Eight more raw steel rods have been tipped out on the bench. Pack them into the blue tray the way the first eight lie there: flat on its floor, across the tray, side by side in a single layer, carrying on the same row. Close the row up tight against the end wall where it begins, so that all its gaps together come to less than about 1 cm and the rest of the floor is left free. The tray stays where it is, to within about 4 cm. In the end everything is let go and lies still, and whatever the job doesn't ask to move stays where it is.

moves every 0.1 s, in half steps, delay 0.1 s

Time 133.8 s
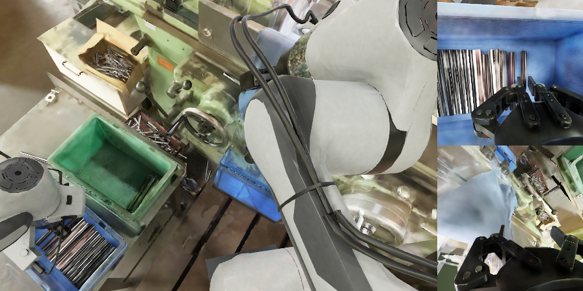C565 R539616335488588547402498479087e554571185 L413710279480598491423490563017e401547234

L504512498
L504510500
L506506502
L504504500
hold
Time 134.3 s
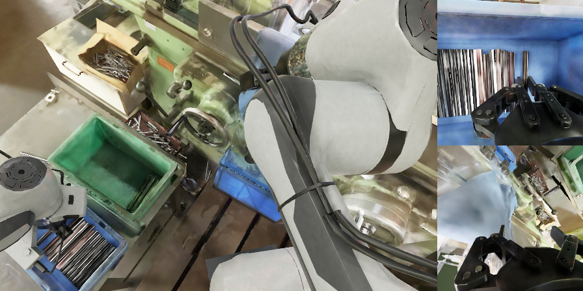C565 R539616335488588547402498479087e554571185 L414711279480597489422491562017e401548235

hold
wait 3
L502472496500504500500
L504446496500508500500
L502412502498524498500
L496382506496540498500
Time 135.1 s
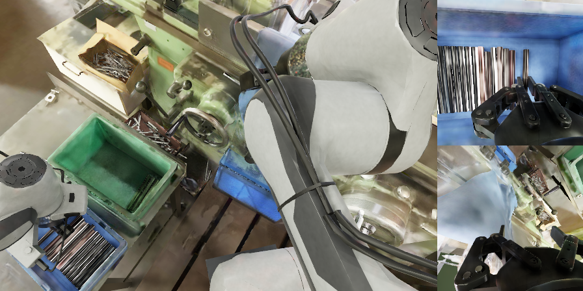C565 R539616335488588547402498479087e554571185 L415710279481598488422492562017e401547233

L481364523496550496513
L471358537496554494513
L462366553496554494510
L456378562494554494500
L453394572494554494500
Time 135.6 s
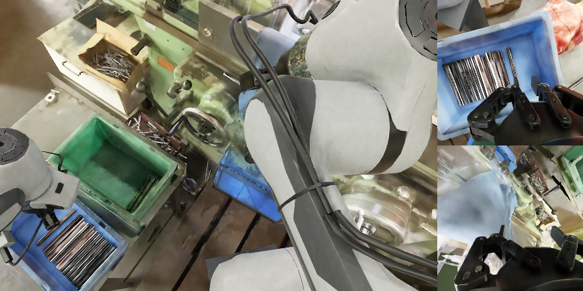C565 R539616335488588547402498479087e554571185 L414688287482598492446496584030e394544213

L449406580494556496500
L447422584494554498500
L443434586494552502500
L443450572496542504500
L441464576496540506500
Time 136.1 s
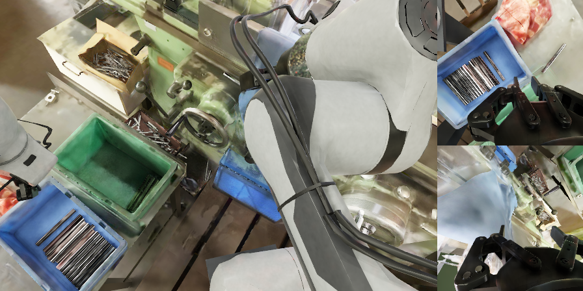C565 R539616335488588547402498479087e554571185 L411676301485599497471499596030e391545209

L437474580496542508500
L437482574496538510500
L435498579496540510500
L435512585496542510500
L439518580498538508500
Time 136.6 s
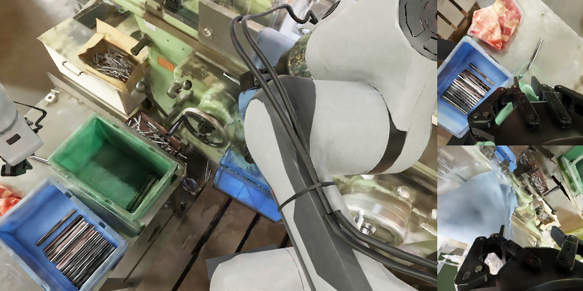C565 R539616335488588547402498479087e554571185 L405673314485599500496499600030e391545216

L441536572500538508500
L446546560500536510500
L450550550500534510500
L454544542500528508500
L457536534502524508500
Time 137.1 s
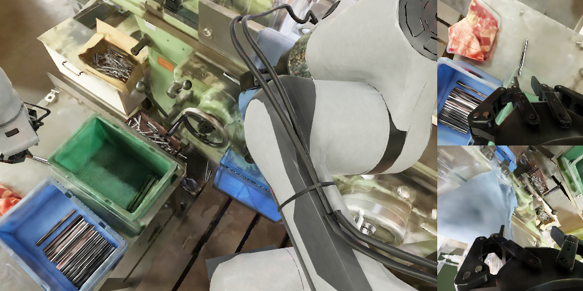C565 R539616335488588547402498479087e554571185 L402680322484599503514500599030e394545227

L459528526502522508500
L459522520502520508500
L461516516502518506500
L461514514502516506500
L461514512502514506500
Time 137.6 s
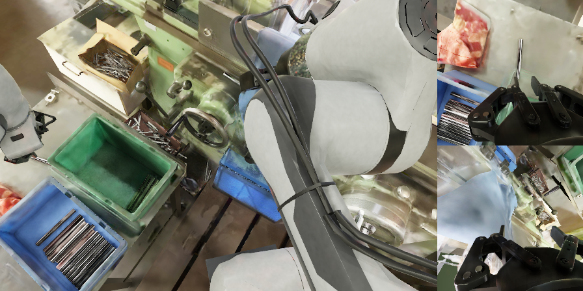C565 R539616335488588547402498479087e554571185 L401687325483598504523500597030e396547233

L462514510502514506500
L464512511502512506500
L464506509500510506500
L464500507500508506500
L466496507502508504500
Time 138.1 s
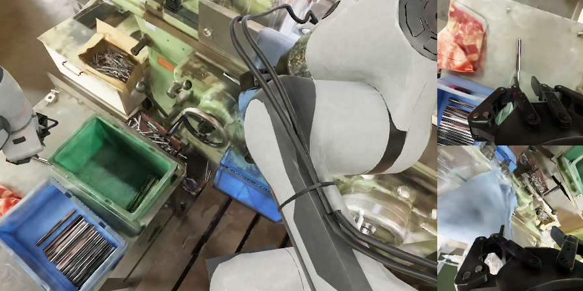C565 R539616335488588547402498479087e554571185 L401690326482598505528500596030e397547236

L466494509502506504500
L466494509502506504500
L468494505502504504500
L480494503
L492496502
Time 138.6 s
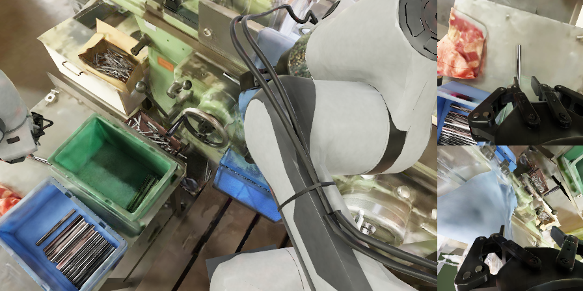C565 R539616335488588547402498479087e554571185 L397690326481598506530500595030e396548236

L500496500
L504496498
L504496498
L504496498
L504496498
L504496498
L504498496
L502500496
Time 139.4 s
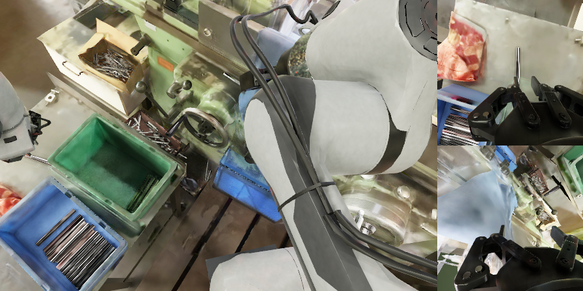C565 R539616335488588547402498479087e554571185 L396689327481598507530500595030e396548237

L502500496
L502502496
L502502496
L494530498
L488560498
L488560502
L482576505
L480578511
L477578513
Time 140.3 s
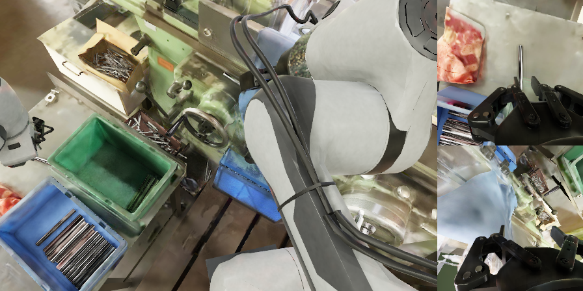C565 R539616335488588547402498479087e554571185 L396697326481598507532500595030e397549241

L479574513
L483556515
L483548517
L485540521
L483536521
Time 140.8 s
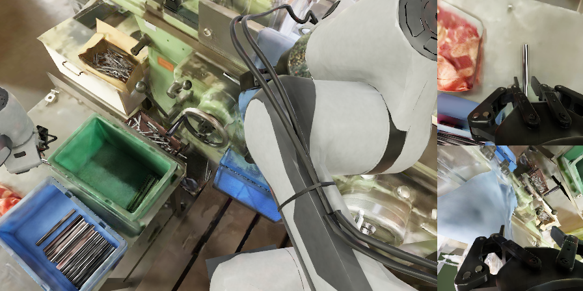C565 R539616335488588547402498479087e554571185 L395705325481598506532500595030e399552249

L483536521
L483536519
L485536519
L485536519
L485532519
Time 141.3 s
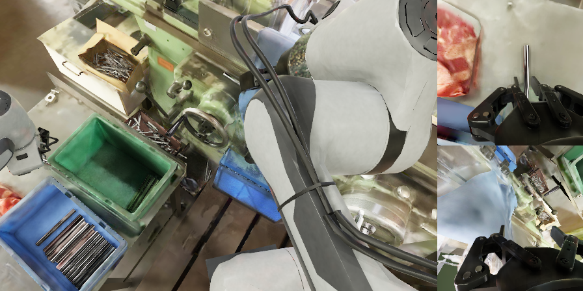C565 R539616335488588547402498479087e554571185 L394709325481598506532500595030e400554252

L487526520
L487520520
L487516520
L487514518
L489514514
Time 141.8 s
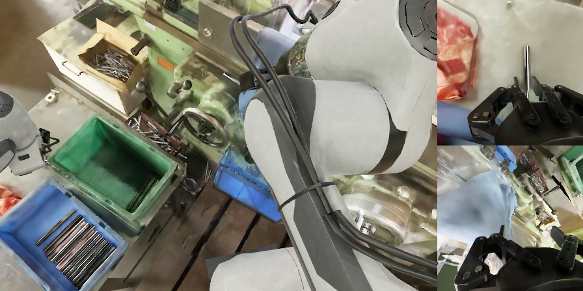C565 R539616335488588547402498479087e554571185 L393711327481598506531500595030e400556255

L494512510
L498508506
hold
hold
L502496498
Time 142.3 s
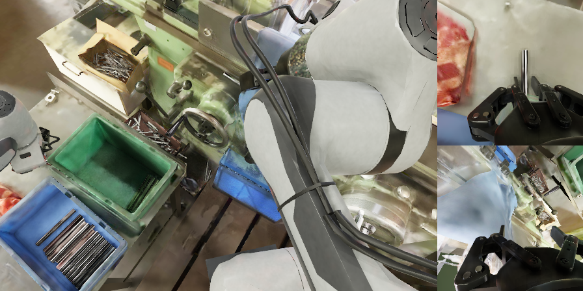C565 R539616335488588547402498479087e554571185 L392713328480598506530500595030e400557257

L502496496
L502496496
L502496496
L502496496
L502496496
L502496496
L502496496
L502496496500500500470
L502496496500500500470
L502496496500500500473
L502496496498500500483
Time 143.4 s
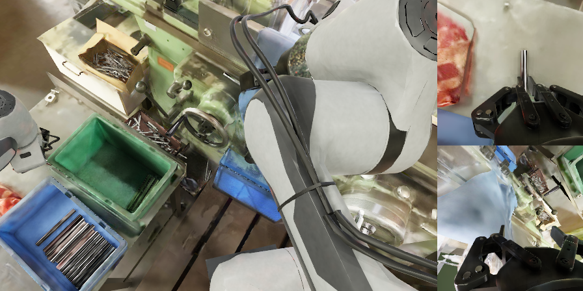C565 R539616335488588547402498479087e554571185 L392713328480598507530500595014e400557257

L502498494498500500488
L500498496498500500488
L500498496498500500488
L500498496
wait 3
L496472500500496500490
L492446502500492500490
